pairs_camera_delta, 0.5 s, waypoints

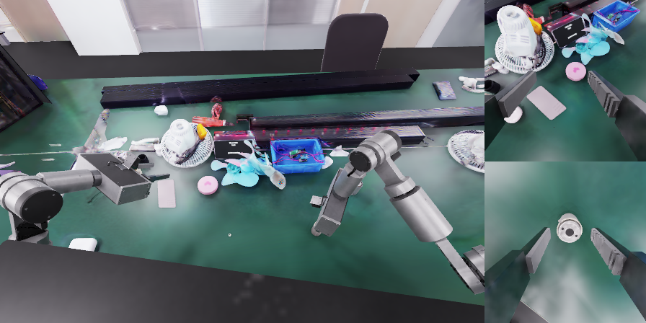R 241 185 704, 0 61 79, 49 -69 53, 45. L -241 26 657, 44 -6 90, 81 45 -37, 59. Base. Head 8 52. Camera 740, 0 -62 -78

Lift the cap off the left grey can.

R: position x=+0 y=+1 z=+2 rotation rx=+0.2 ry=-0.1 rz=-0.2 grip=-1 | L: position x=+0 y=+0 z=+0 rotation rx=+0.0 ry=+0.0 rz=-0.1 grip=-1 | base forward=+0 left=+0 turn_left=+0.0
